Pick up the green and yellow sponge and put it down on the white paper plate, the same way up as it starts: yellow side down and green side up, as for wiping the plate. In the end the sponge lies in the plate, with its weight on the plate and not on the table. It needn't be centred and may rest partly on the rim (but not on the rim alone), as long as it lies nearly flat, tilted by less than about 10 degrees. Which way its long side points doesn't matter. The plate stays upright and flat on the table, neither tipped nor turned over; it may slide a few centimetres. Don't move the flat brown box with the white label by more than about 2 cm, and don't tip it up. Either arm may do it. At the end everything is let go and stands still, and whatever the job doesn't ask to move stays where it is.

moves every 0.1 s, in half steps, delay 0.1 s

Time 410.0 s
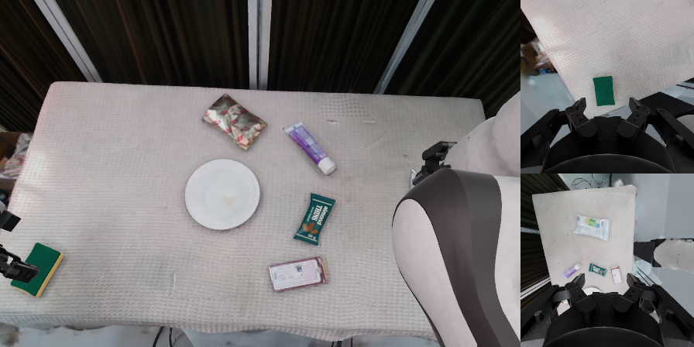C568 R558632288500600505494505400085e552551166 L384687279499600502590501457085e427543209

L489536500496486498500
L492516503498492499500
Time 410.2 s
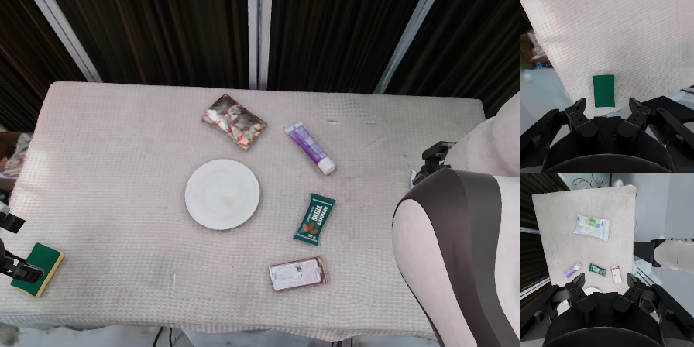C568 R558632288500600505494505400085e552551166 L384691279500600500592500460085e424543213

L492508503500494500500
L495506502
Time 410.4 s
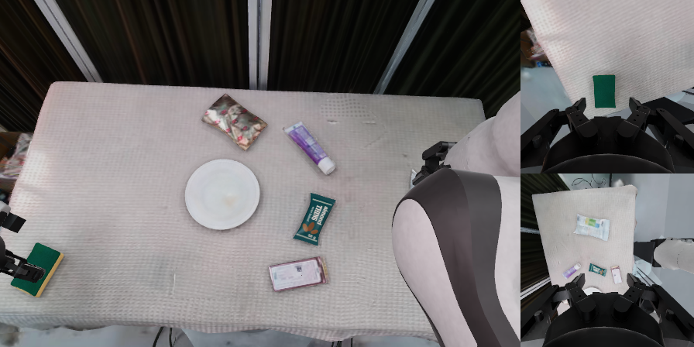C568 R558632288500600505494505400085e552551166 L384691279499600501592501460085e424543214

L496508500
L496508498
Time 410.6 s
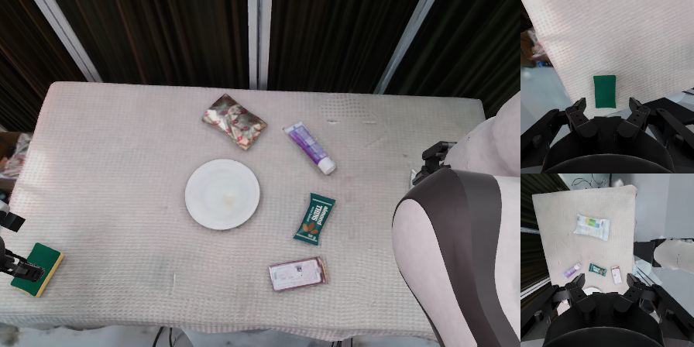C568 R558632288500600505494505400085e552551166 L384691280499600501592501461085e424543214

L496508498
L496508498
L496508498
L496508498
L496508498
L498508499
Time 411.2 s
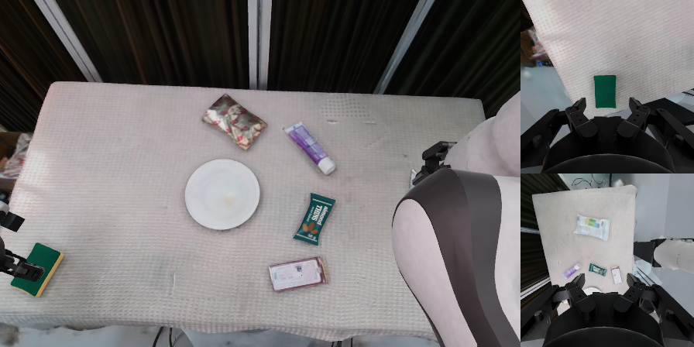C568 R558632288500600505494505400085e552551166 L383691279499600501592501462085e424543214

L498506499
L499506502
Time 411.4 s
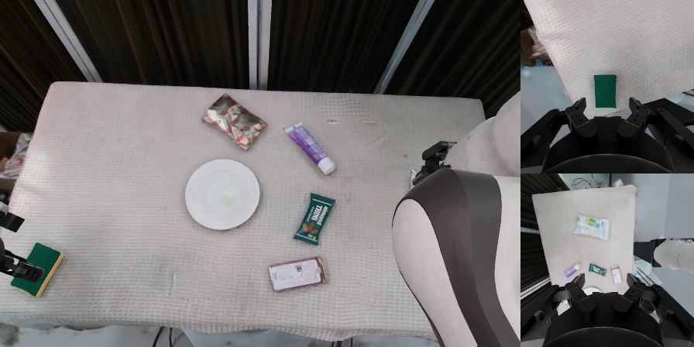C568 R558632288500600505494505400085e552551166 L383691279499600501593501462085e424543215

hold
hold
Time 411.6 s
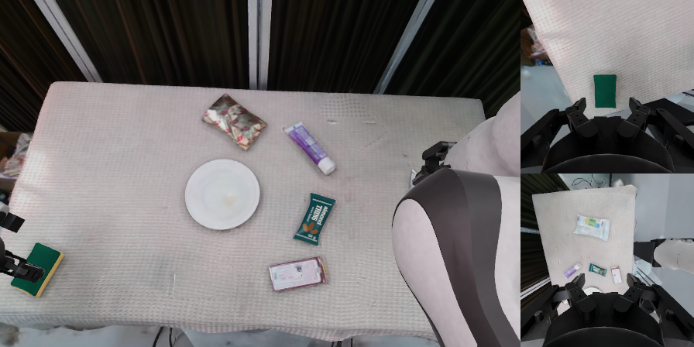C568 R558632288500600505494505400085e552551166 L383692279499600500593501462085e423543215

hold
hold
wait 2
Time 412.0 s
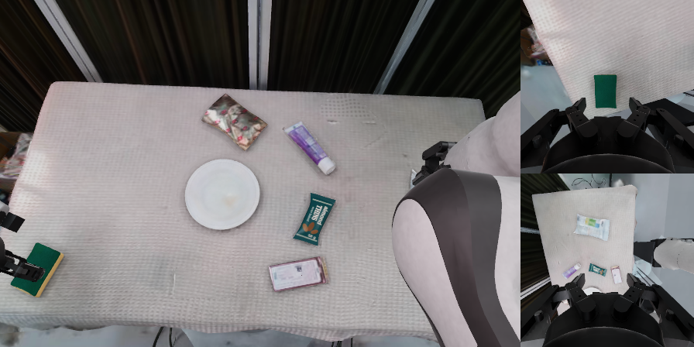C568 R558632288500600505494505400085e552551166 L383692279499600500593501462085e423543215

hold
hold
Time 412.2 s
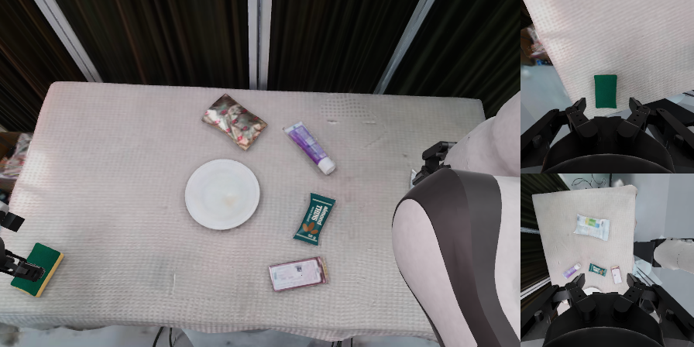C568 R558632288500600505494505400085e552551166 L383692279500600500593500462085e423543216

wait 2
L498522504
L496542505
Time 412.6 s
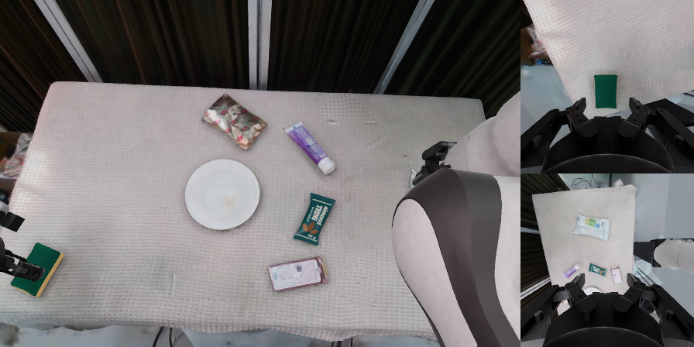C568 R558632288500600505494505400085e552551166 L383692280500600501593501463085e423543217

L496556505
L496562505
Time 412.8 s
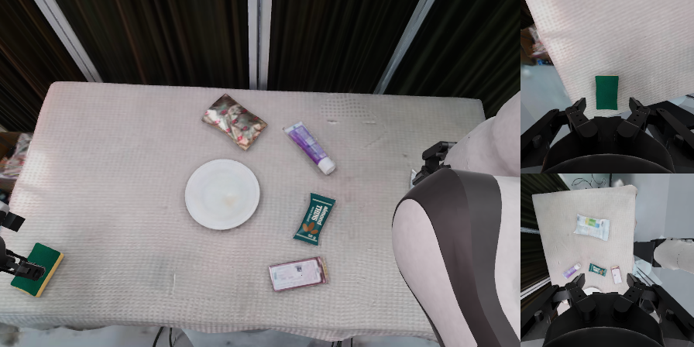C568 R558632288500600505494505400085e552551166 L382695280499600502593501464085e421544220

L498556506496504498500
L497538507496506498500
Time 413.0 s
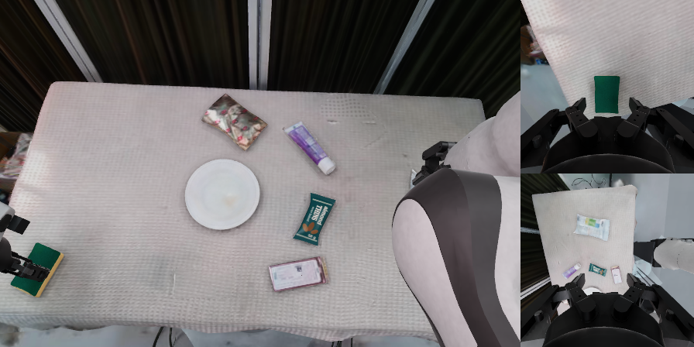C568 R558632288500600505494505400085e552551166 L382700280500600501593501464085e419545225

L497528507
L500520506
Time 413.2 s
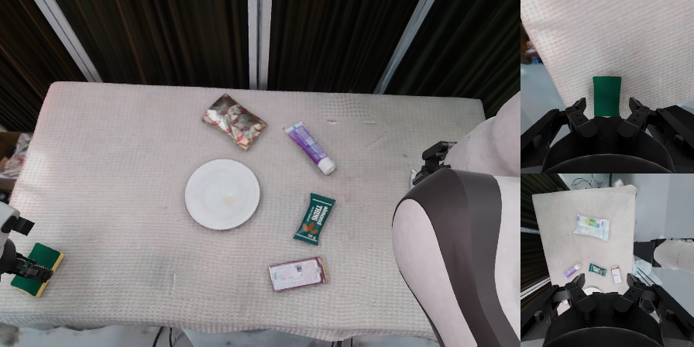C568 R558632288500600505494505400085e552551166 L382703280500600500593500464085e417546229

L500516504
L503516503
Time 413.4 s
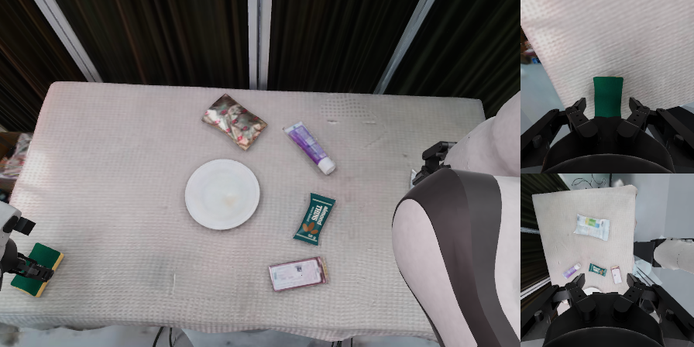C568 R558632288500600505494505400085e552551166 L381704280500600500593500464085e416547232

L505518504
L504520506
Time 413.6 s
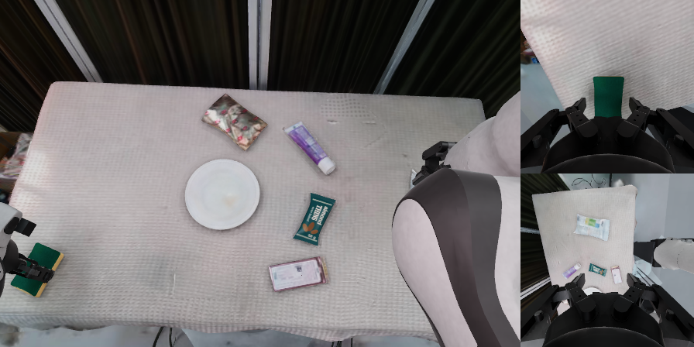C568 R558632288500600505494505400085e552551166 L381705280500600500593500464085e415547233

L504516506
L502510505
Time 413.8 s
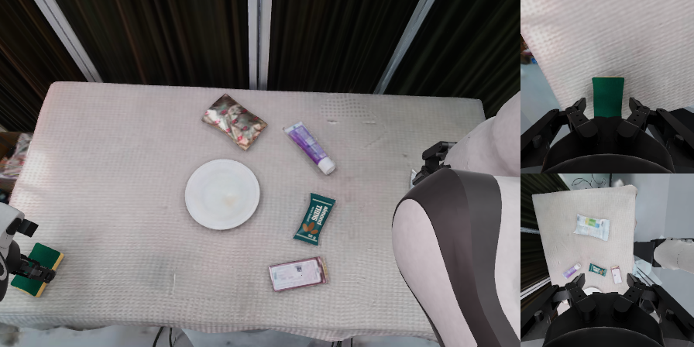C568 R558632288500600505494505400085e552551166 L382706280500600500593500464085e415548235

L502504505
L502500505
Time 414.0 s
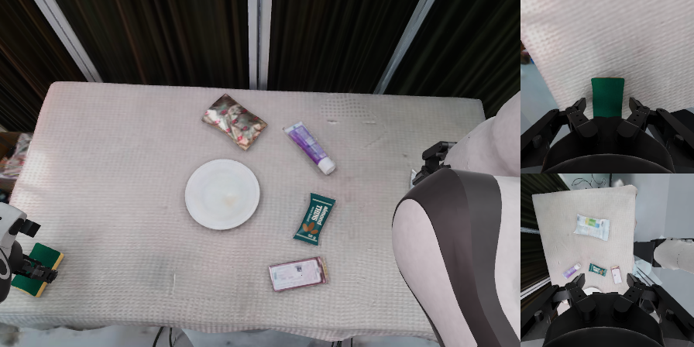C568 R558632288500600505494505400085e552551166 L382707280500600499593500463085e414548236

L503498503
L503498503
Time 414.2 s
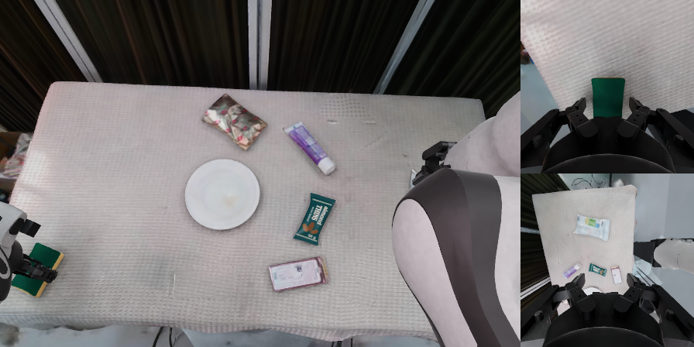C568 R558632288500600505494505400085e552551166 L382707280500600499593500463085e414548236

L503498503
L503498503
L503498503
L503498503
hold
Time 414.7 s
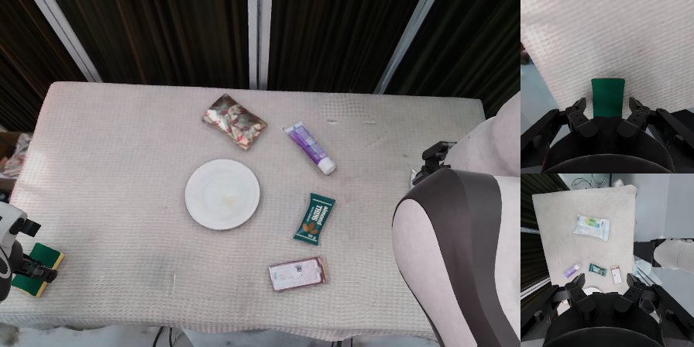C568 R558632288500600505494505400085e552551166 L382707281500600499593500463085e414548236

hold
hold
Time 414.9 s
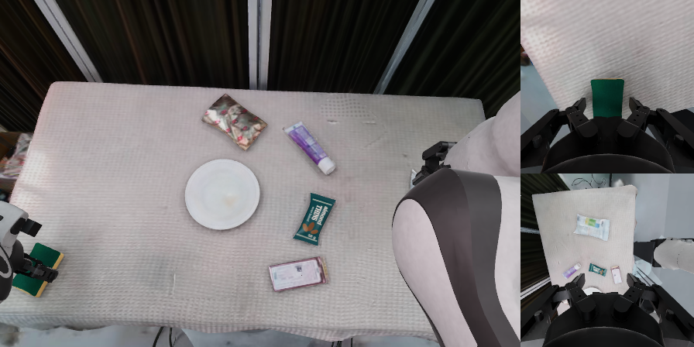C568 R558632288500600505494505400085e552551166 L382707281500600500592500462085e414548236

hold
hold
